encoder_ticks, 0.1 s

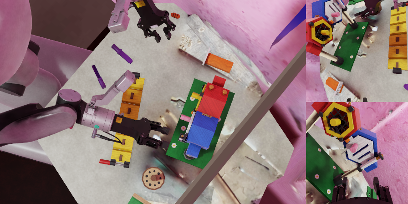R joints -13 8 -34 -111 -48 35 -14, 446 -74 135, 99 3 -15, 13 -63 76, 55. L joints 20 26 -5 -131 36 22 -62, 364 193 110, 61 -40 -69, -80 -32 -51, 26. Camera 459 -202 1343, -5 17 -98, 96 29 0
1897,2135,1664,783,1507,2443,1892,55,2272,2349,1990,559,2462,2299,1339,26

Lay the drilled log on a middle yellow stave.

1845,2137,1727,747,1605,2380,1891,48,2272,2349,1990,559,2462,2299,1339,26
